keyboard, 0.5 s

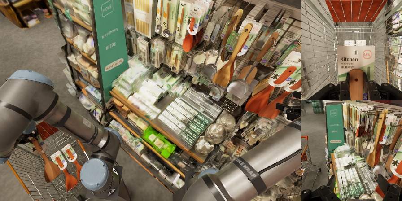R 445 468 315, -44 53 72, 86 1 51, 88. L -718 1029 381, 1 100 0, 74 0 67, 30. Camera 1884, 1 84 55, 100 -1 0

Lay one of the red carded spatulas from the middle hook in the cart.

L> a34 f145 w1 k1 l2 x29
